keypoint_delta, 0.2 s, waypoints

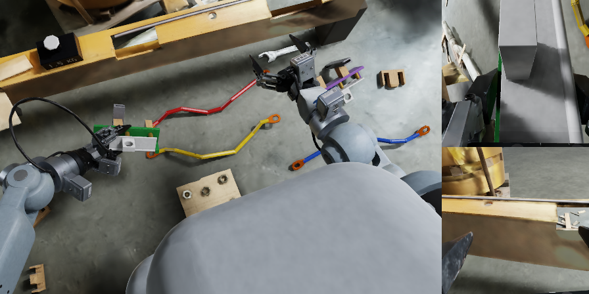R 109 831 378, -46 28 84, 88 1 48, 101. L -246 1018 211, 50 69 53, -23 69 -68, 54. Camera 1206, 0 98 17, 100 0 0

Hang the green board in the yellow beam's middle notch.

L519476513493483526485541466
